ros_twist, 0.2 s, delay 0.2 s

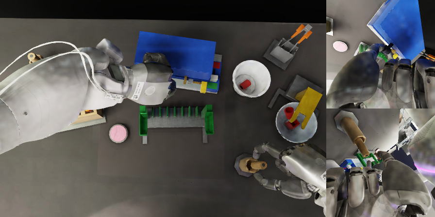R 296 -208 132, -3 67 -74, -100 -3 1, 32, tips -54 -66 200, -50 -105 199, -29 -70 100, -9 -76 95, 9 -85 85. L 493 34 153, 52 -14 -84, -7 -99 12, 18, tips -44 83 192, -42 109 192, -23 78 97, -4 79 90, 17 85 83. Camera 302 11 866, 16 1 -99, 4 -100 -1

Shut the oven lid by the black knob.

right_twist: {linear: {x: 0.000, y: 0.000, z: 0.000}, angular: {x: 0.00, y: 0.00, z: 0.00}}
right_gripper: {position: 0.034}
right_thumb: {thumb_x: 0.000, thumb_y: 0.000, thumb_z: 0.000}
right_index: {index_x: 0.000, index_y: 0.000, index_z: 0.000}
right_middle: {middle_x: 0.000, middle_y: 0.000, middle_z: 0.000}
right_ring: {ring_x: 0.000, ring_y: 0.000, ring_z: 0.000}
right_little: {little_x: 0.000, little_y: 0.000, little_z: 0.000}
left_twist: {linear: {x: 0.000, y: 0.000, z: 0.000}, angular: {x: 0.01, y: 0.02, z: -0.01}}
left_gripper: {position: 0.012}
left_thumb: {thumb_x: 0.000, thumb_y: 0.000, thumb_z: 0.000}
left_index: {index_x: 0.000, index_y: 0.000, index_z: 0.000}
left_middle: {middle_x: 0.000, middle_y: 0.000, middle_z: 0.000}
left_ring: {ring_x: 0.000, ring_y: 0.000, ring_z: 0.000}
left_little: {little_x: 0.000, little_y: 0.000, little_z: 0.000}
